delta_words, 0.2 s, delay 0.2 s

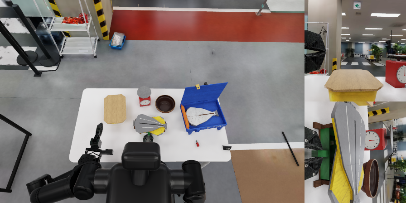R 3 1344 464, 9 38 92, 100 0 -10, 14. L -336 1212 500, 11 0 99, 1 100 -1, 0. Camera 1374, 2 87 49, 100 -2 0

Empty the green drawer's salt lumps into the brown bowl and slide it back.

R left 3 up 1 near 44 close 14 L right 0 tipaway 0
